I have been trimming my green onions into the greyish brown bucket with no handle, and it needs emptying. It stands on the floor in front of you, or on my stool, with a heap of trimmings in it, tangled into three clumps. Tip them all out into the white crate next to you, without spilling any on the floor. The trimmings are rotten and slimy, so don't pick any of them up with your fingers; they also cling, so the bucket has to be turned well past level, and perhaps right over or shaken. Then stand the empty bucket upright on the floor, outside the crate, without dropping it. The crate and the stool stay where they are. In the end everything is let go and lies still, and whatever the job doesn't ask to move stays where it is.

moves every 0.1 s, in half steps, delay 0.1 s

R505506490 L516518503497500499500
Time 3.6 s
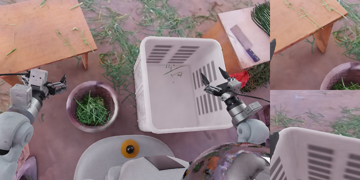C571 R624685328465525590593500537093e651694174 L462690314517561577598497481093e424642170

R510512480497498499500 L534536505494500496500
R524518471e513454458 L551552502490504495500
R532518470498500501500e515446451 L552556499489506498500e473466556
R537524466 L554558498487506500500e471466565
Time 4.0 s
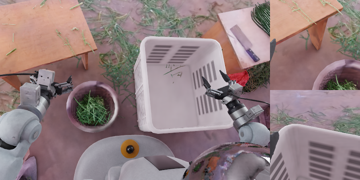C571 R626686324463525589593500538093e651690170 L468697315518564575598494481093e421640176

R526516476496500501500 L537540498492504501500
R526514476e503466472 L539538495492504501500
R530514471496500501500e501458466 L545548495488504502500
R536520462494502500500 L557556493487506500500
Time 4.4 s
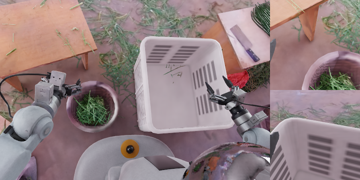C571 R631689319463526589592502538093e651683163 L476706315519569570598493479093e417636186

R528512476 L538536493491504499500
R525510475496502501500 L537538490490504501500
R529510469e493468475 L543546490488504502500
R538514462496502499500e492464469 L556554485485506501500
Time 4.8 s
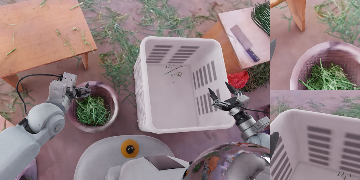C571 R636692313463529588592503538093e649678157 L484714314521574564597492477093e414635198

R527514474 L535536490490504501500
R525510475496500501500 L534536488491504503500
R527510468494500502500 L542546486489504504500
R539512459494502500500 L556554479486506503500
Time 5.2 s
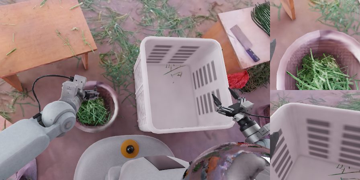C571 R641694307462531587592505538093e647673153 L493722312522579557597492475093e413635212

R526508472 L533534486490504501500
R527508474496502499500 L532534483491504503500
R526508466494502502500 L540542480489504506500
R535510461494502500500 L556552472485508505500
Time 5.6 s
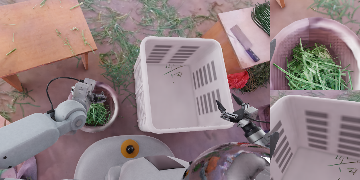C571 R646695300462534586592506538093e645670149 L501730308521584551596492473093e414636225

R524508473 L535534484491504503500
R524506473496502499500 L532534483491504503500
R528506465 L540542474489504504500
R536506458494502500500 L551550470487506506500
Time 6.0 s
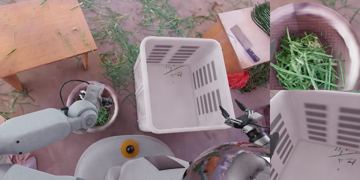C571 R651697294463536585593508537093e643666146 L509738304521588543595492471093e417637240

R526506472 L531534481491504505500e530496568
R524504471496502501500 L531534479491504505500e534494569
R526506464496502501500 L536540475490504508500
R534506457494502500500 L548548467486506507500
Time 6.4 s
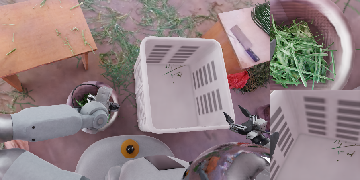C571 R655698288463539584593510537093e640663144 L517746299518591536595494469093e424639254

R524504471 L531532479491504505500
R524502471496502499500 L528532484494504506500e543504559
R526504464494502500500 L535544473492504507500e561506572
R532504457494504500500 L542552469491506510500
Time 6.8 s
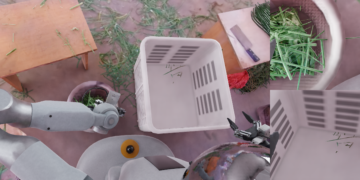C571 R660698281463542583593511536093e639659142 L524753294515594529594495466093e433642267

R524502471 L523534481494504506500
R523502469496502499500 L523538480494502506500
R526502464494500500500e499468490 L528550478492502509500e573514558
R530502458494502500500e497464491 L536556471492504509500e588514565
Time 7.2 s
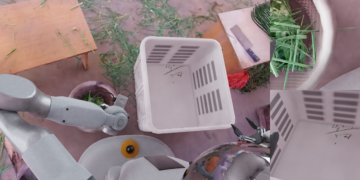C571 R664699274464544582593512534093e637656140 L530762289511597524593498464093e443646277

R523502469 L519538487496504508500
R519502475496502499500 L509536490498502507500
R516500478 L508538491498502507500e550506529
R516500478496502499500 L507536489498502507500e555498532
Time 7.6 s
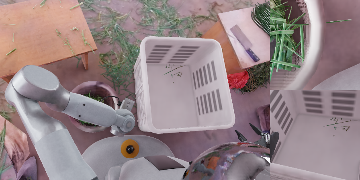C571 R668699268464547581593513534093e636651139 L535770285506598520593502462093e455649286

R513500481 L503526497
R512500485 L502522499
R511500488e501480497 L502520495499500503500e535496516
R509498489e503478497 L505516496e539488521
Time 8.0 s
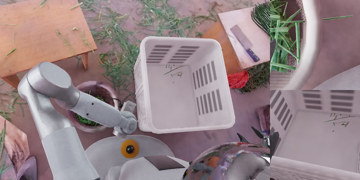C571 R670699265465548580593514533093e636649138 L536775284504598520592504462093e463650290

R505502490496500501500 L503512501
R504502492 L500512500501500504500
R506502492 L503512497
R506500492 L505512496
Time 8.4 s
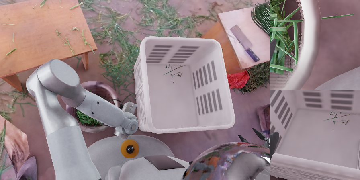C571 R671699263464549580593515533093e636646138 L537778283502598520592506462093e468649292

R505500496 L500508500e517494507
Le515490507
hold
hold
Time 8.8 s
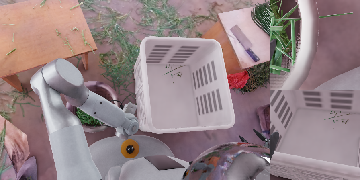C571 R672699262465549580593515532093e636646138 L537779283502598520592506462093e471649293

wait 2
L487526505504504505495
L474552509507506508495
L472548505504502507500
L480550511503500508479
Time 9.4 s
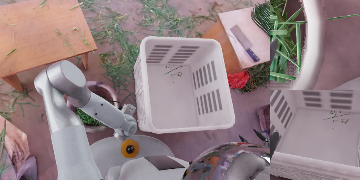C571 R672699262465549580593515532093e636646138 L534785284499597523591510460089e473652293

L489556518502500506480
L489558517502498506484
L489534512501498504494
L494526508501500504489
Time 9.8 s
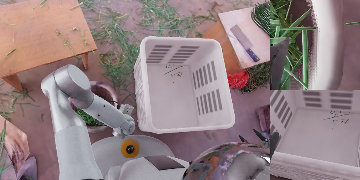C571 R672699262465549580593515532093e636646138 L531794287496597524591514460069e476658293

L492528509503500503490e520512502
L494530506501500502492
L493524504501498502500
L494518506
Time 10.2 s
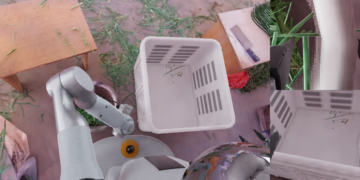C571 R672699262465549580593515532093e636646138 L531799289494597525591516461059e479661293

L496516501
L497514503501500502500
L497514503
L496514501
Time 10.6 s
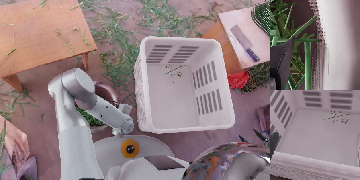C571 R672699262465549580593515532093e636646138 L530802290493596526591517462059e480663292

L496514501
L499508498e513502502
Le511500502
hold
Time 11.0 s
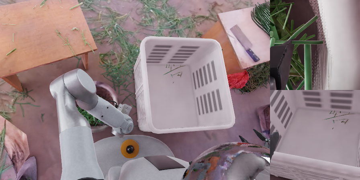C571 R672699262465549580593515532093e636646138 L530804290493596526591517462059e481664292

hold
hold
L493506504501500502481
L487512506501500502481
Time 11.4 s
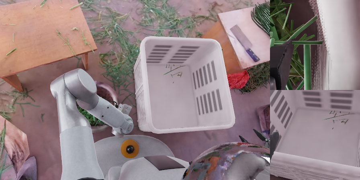C571 R672699262465549580593515532093e636646138 L529804290493596526591517462057e481663292

L485514505501500502486
L484516501500500500495
L479516505
L473516507
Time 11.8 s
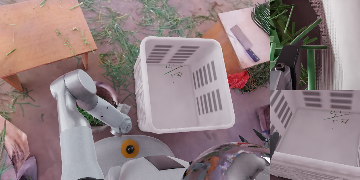C571 R672699262465549580593515532093e636646138 L529806291494596526591517461042e481664292

L473514507499498504460
L474512509499498504460
L500500500500500500463
L500500500500500500477
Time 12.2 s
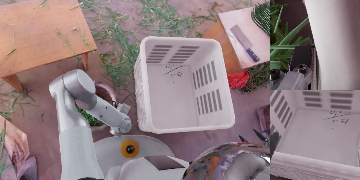C571 R672699262465549580593515532093e636646138 L529806291495597525590515460025e480664292

L503496497500500500476
L501498497500500500476
L503500497
L503500497
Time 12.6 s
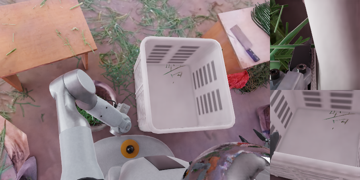C571 R672699262465549580593515532093e636646138 L528806291494596526590516460025e480663292

L503468497499502498490
L502438495497504499490
L506404494496508499490
L514386491493512498479
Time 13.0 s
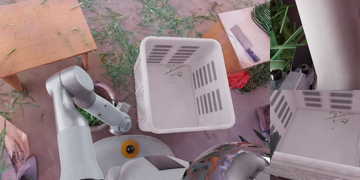C571 R672699262465549580593515532093e636646138 L528799291495597525590516458022e478657293

L515374499495514498479
L511374507497514497479e445408493
L512390504496516495490e440424485
L516408503495514491490
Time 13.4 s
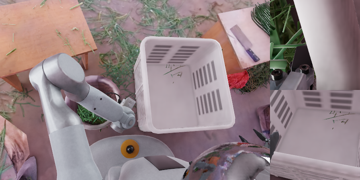C571 R672699262465549580593515532093e636646138 L530776290499598520585511449022e471640294

L510446505496508495490
L502478506
L499496503
L499498504
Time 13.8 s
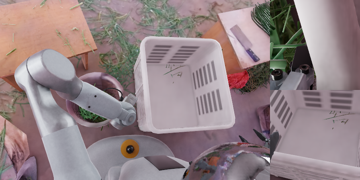C571 R672699262465549580593515532093e636646138 L532767290503598517583507445022e465632292

L499498504
L499498504
L499498504
L499498504
L501498504
L501498504
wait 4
L503470503500502494490
L506442506499504490490
L515408507495508487490
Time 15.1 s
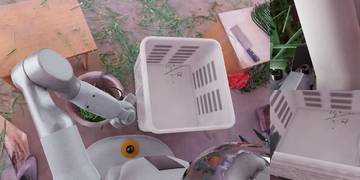C571 R672699262465549580593515532093e636646138 L532763291505598517583506444022e463629291

L523390505493512486490
L527380504493512486490
L528380501495512487490
L530380496495512487490
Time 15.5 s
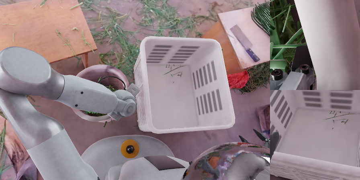C571 R672699262465549580593515532093e636646138 L535742292514598512578496438022e454613283

L534380495495510485490
L538382493497510484490
L542384492497510484490
L551386489495510485490e501428453
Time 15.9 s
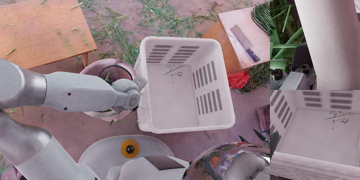C571 R672699262465549580593515532093e636646138 L541718291524597507573487433022e448600273

L557390489494510483490e513424458
L564396491494512483490
L571402491492510482490
L587408489488510479490e547436482
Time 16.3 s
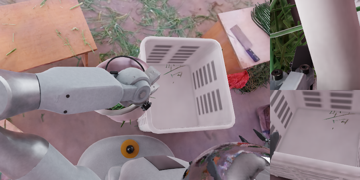C571 R672699262465549580593515532093e636646138 L552698287534594499565475428022e450587266

L592412492488510479490e578406473
L580434500490508482490
L568454508490506484490
L568460502488506483490e549476508
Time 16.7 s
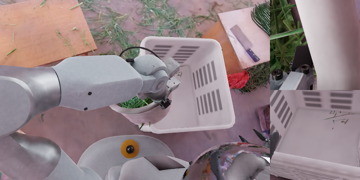C571 R672699262465549580593515532093e636646138 L569683284546588488555462426022e460576263

L551470500491504486490e546472497
L551476508491502486490
L563476506486502484490
L580470500482504479490
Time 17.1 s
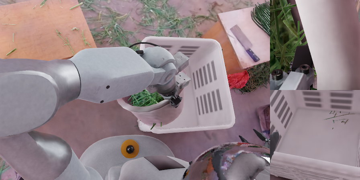C571 R672699262465549580593515532093e636646138 L579679284552583480549452427022e468573265

L556476502488502485490e533498516
L556480504485500482490e534504520
L567482505480500477490
L565484505480498477490
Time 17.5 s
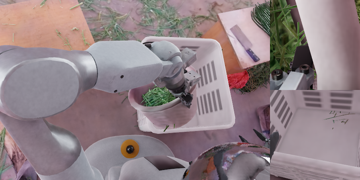C571 R672699262465549580593515532093e636646138 L591676283560574471541440431022e474576272

L565484505477498476490
L575480502471498472490
L577478501467496467490
L572474505467494467490
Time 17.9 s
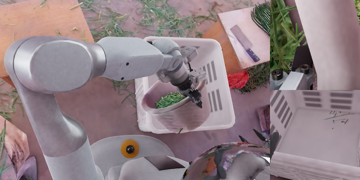C571 R672699262465549580593515532093e636646138 L603675284571559460531424443022e478587282

L561468513467492467490
L555462517467490467490
L543458532469486466490
L534458539471486465490e477592527
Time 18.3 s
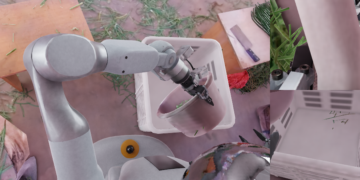C571 R672699262465549580593515532093e636646138 L614672286582535455517409461022e479602290

L521460554471484465490e469598521
L512460566471480465490
L502468575474478467490
L499468578476480466490
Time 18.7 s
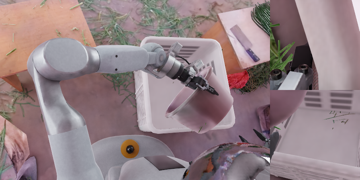C571 R672699262465549580593515532093e636646138 L617668296592510461502402478023e475619294

L499476553483486476490e482572502
L498480551483486476490e483582499
L498476556480484467490
L492480562478482461490
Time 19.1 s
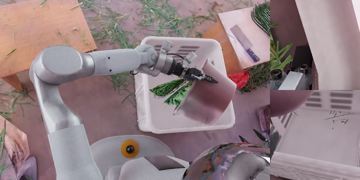C571 R672699262465549580593515532093e636646138 L617667307595491471487401489023e472634295

L488484557479484463490
L479470543480488460490
L468460536481490458490
L456450532483492457490
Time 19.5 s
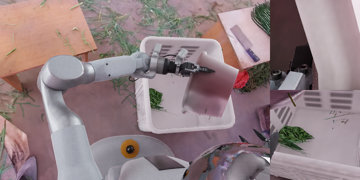C571 R672699262465549580593515532093e636646138 L614664316592465483465407499023e473649294

L450444528485494456490
L447434524486496454490
L448434522485496456490e516530497
L451436519486496458490e518528496
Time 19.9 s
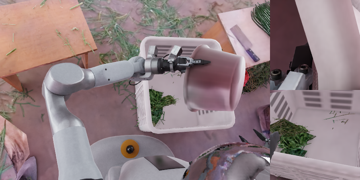C571 R672699262465549580593515532093e636646138 L605655321579440490440420506023e474659292

L453438516486496458490
L472464510490498472490
L487482506495500487490
L493492504
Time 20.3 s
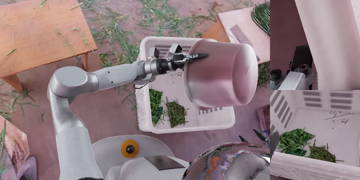C571 R672699262465549580593515532093e636646138 L600646323566425496425434509023e477664291

L491492503
L492490503498500494490
L491490503498500494490
L494494502
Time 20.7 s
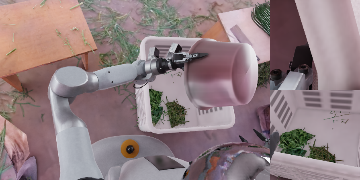C571 R672699262465549580593515532093e636646138 L599646324565424496425435509023e477664291

L496496501
hold
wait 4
L485510494497500510490
L469522489496500520490
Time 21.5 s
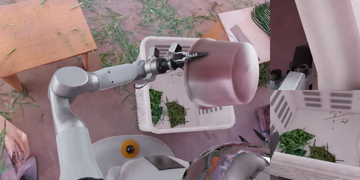C571 R672699262465549580593515532093e636646138 L598645324565424497424435510023e475663291

L452534483502498531490
L447536476505496534490
L461526478504498524490
L460526476507498525490e440438480
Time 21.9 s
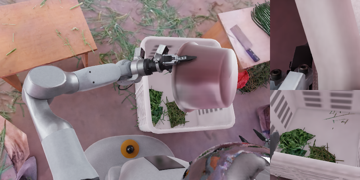C571 R672699262465549580593515532093e636646138 L589652321578438498438422508023e459655287

L452530472509494533490e428422470
L457522485507494525490
L461518484504494524490
L454524478507492532490
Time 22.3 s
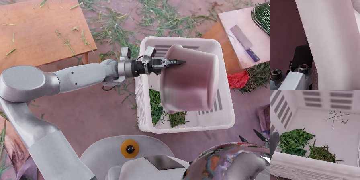C571 R672699262465549580593515532093e636646138 L581656317588453498453412502023e447643281

L437526488510488537490
L442522486509488537490
L447520486509488537490
L444520490509488537490
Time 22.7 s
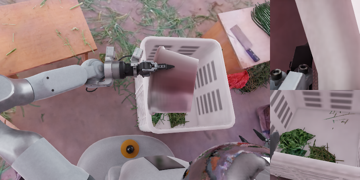C571 R672699262465549580593515532093e636646138 L570662315597477504478403494023e434632269

L445524493509488537490
L447526495507488538490
L452534495507490538490
L453536499507492538490
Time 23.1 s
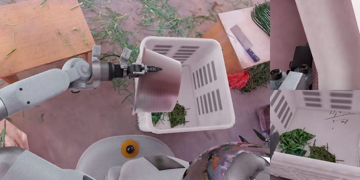C571 R672699262465549580593515532093e636646138 L560667314599504511505401489023e424623254

L454546503505492539490
L456550507505492539490
L460560505504494537490
L465566503503496535490
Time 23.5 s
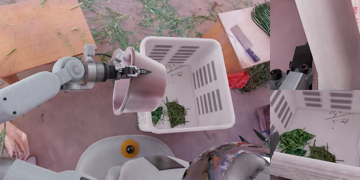C571 R672699262465549580593515532093e636646138 L551677314594530516533407486023e421618245

L473552503502498525490
L478554503504500524490
L478566503504500530490
L478564503503498528490
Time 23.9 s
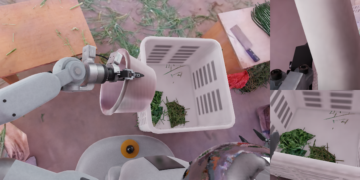C571 R672699262465549580593515532093e636646138 L547689314586548517550415484023e421616245

L482562502505500526490
L480570503503502528490
L479570501503502527490
L480570503503500527490
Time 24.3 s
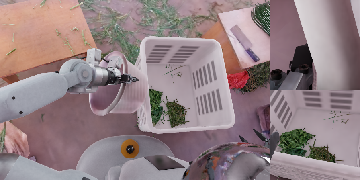C571 R672699262465549580593515532093e636646138 L544701313576562517565426482023e424613250

L477576501503500528490
L478572499503502528490
L476572498503504528490
L477576500506504530490e524506538
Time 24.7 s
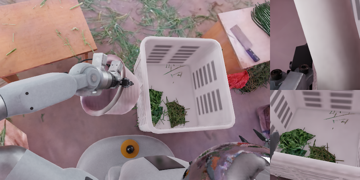C571 R672699262465549580593515532093e636646138 L541714313564575518577440479023e429611257

L474576498505502528490e524512538
L476572498505504526490
L476574498505504528490
L470576500504504530490
